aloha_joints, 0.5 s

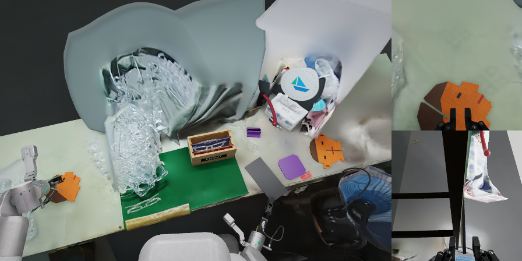R joints -32 18 -27 -89 -40 45 -59, 285 -321 1, 87 -49 0, 0 1 100, 23. L joints 18 68 -17 -98 -97 56 32, 411 523 86, 48 13 -87, 27 -96 1, 12. Camera 73 -12 1133, 44 -2 -90, -6 -100 -1
[0.313, 1.189, -0.290, -1.717, -1.689, 0.983, 0.551, 0.17, -0.557, 0.317, -0.480, -1.560, -0.701, 0.781, -1.035, 0.33]

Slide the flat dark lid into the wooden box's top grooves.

[0.313, 1.189, -0.290, -1.717, -1.689, 0.983, 0.551, 0.16, -0.530, 0.326, -0.473, -1.559, -0.695, 0.784, -1.007, 0.29]
